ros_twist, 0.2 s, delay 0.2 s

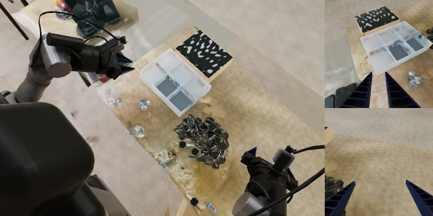R 530 -326 112, 76 21 -61, 27 -96 0, 103. L 415 229 125, 72 -31 -62, -42 -91 -3, 28. Camera 173 -202 958, 24 26 -94, 74 -67 0

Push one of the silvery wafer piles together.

right_twist: {linear: {x: 0.000, y: 0.000, z: 0.000}, angular: {x: 0.00, y: 0.00, z: 0.00}}
right_gripper: {position: 0.103}
left_twist: {linear: {x: -0.078, y: 0.041, z: -0.035}, angular: {x: 0.15, y: 0.24, z: -0.63}}
left_gripper: {position: 0.006}
